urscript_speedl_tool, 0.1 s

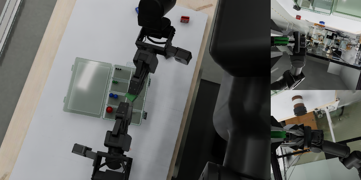R -3 930 217, -37 2 -93, -24 -97 7, 14. L -29 924 159, 21 1 98, -25 -97 7, 31. Camera 1103, 0 97 23, 100 0 0

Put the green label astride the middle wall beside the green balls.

speedl(in_tool([0.000, 0.000, 0.000, 0.00, 0.00, 0.00]), a=5) # right
rq_move(238) # right
speedl(in_tool([0.009, 0.008, -0.068, 0.03, 0.00, 0.03]), a=5) # left
rq_move(179) # left
